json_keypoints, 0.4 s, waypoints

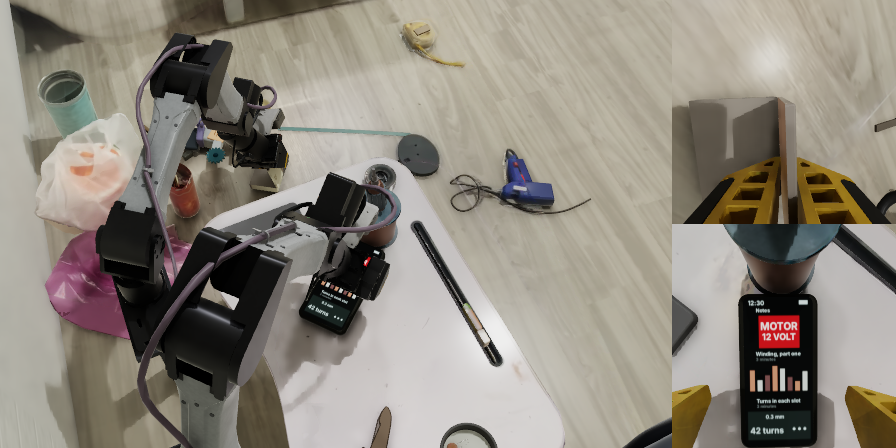R 296 99 333, 32 25 -91, 64 -76 1, 93. L 325 524 57, 47 2 -88, 73 -56 38, 7. Camera 73 -411 1346, 20 49 -85, 92 -38 0
{"right": {"points": [258.2, 68.4, 442.3, 259.7, 142.1, 332.0, 332.5, 55.7, 333.1]}, "left": {"points": [268.3, 521.5, 163.0, 334.6, 516.3, 62.3, 315.1, 531.3, 52.2]}}

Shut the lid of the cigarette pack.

{"right": {"points": [258.1, 68.3, 442.2, 259.4, 142.5, 332.0, 332.8, 55.3, 333.1]}, "left": {"points": [245.6, 539.4, 133.4, 337.0, 508.3, 61.0, 323.2, 520.2, 43.1]}}
